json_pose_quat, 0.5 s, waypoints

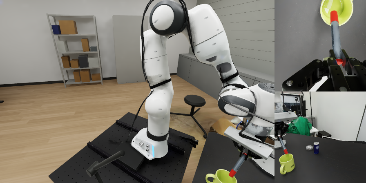R 388 71 220, 8 12 -99, -88 47 -1, 17. Camera 206 -524 720, -50 76 -42, 84 55 0
{"arm": {"position": [0.388, 0.071, 0.220], "rotation": [0.065, -0.514, 0.854, 0.033], "gripper": 0.017}}

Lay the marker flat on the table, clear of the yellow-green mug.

{"arm": {"position": [0.378, 0.069, 0.221], "rotation": [0.052, -0.511, 0.857, 0.031], "gripper": 0.000}}
